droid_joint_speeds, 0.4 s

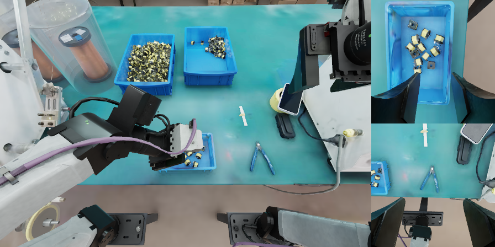R joints -10 86 111 -87 -5 -10, 276 -272 307, 48 0 -88, 2 -100 1, 86. L joints -32 69 49 -41 32 47, 189 30 121, 7 -67 -74, -100 -5 -5, 46. Camera 51 -3 550, 49 1 -87, 0 -100 -1

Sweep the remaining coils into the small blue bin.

[0.00, 0.00, 0.00, 0.00, 0.00, 0.00, 0.00, 0.14, -0.02, 0.13, -0.25, 0.06, 0.18, 0.47]
